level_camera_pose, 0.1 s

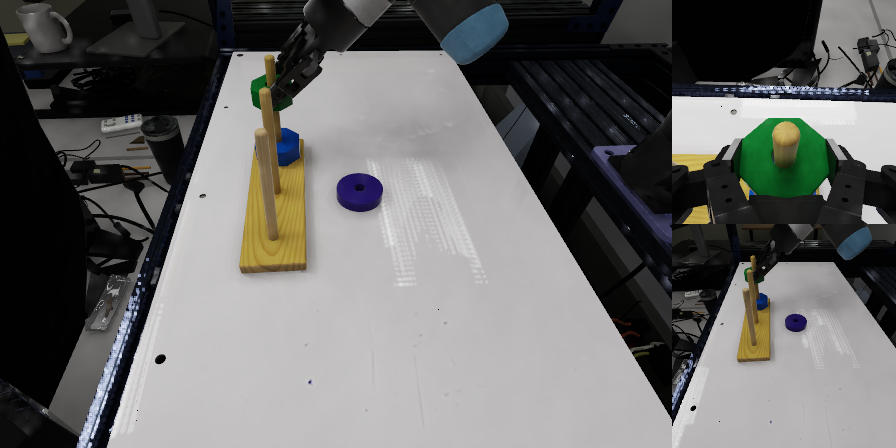R -93 276 538, -71 71 -5, -7 0 100, 55. Camera 411, 0 72 69, 100 0 0
R477569385429571495493500600055

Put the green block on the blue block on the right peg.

R477576384430571495493500600015
